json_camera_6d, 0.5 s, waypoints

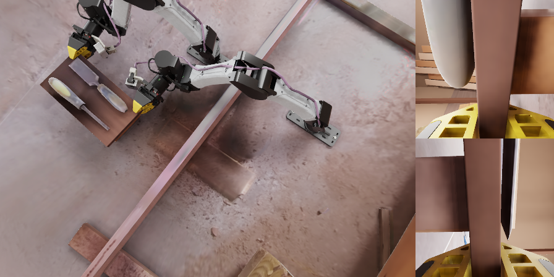R -458 -281 904, -47 87 -16, 0 -18 -98, 16. L -233 -94 870, -61 78 -14, 0 18 98, 16. Camera 954, 0 -18 -98
{"right": {"position": [-0.458, -0.281, 0.904], "rotation": [0.885, 0.459, -0.086, -0.004, -0.178, -0.984], "gripper": 0.016}, "left": {"position": [-0.233, -0.094, 0.870], "rotation": [-0.790, -0.604, 0.110, 0.003, 0.175, 0.984], "gripper": 0.016}}

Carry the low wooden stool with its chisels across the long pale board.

{"right": {"position": [-0.456, -0.277, 0.913], "rotation": [0.885, 0.446, -0.136, -0.052, -0.195, -0.979], "gripper": 0.085}, "left": {"position": [-0.234, -0.090, 0.881], "rotation": [-0.791, -0.600, 0.115, 0.004, 0.183, 0.983], "gripper": 0.085}}
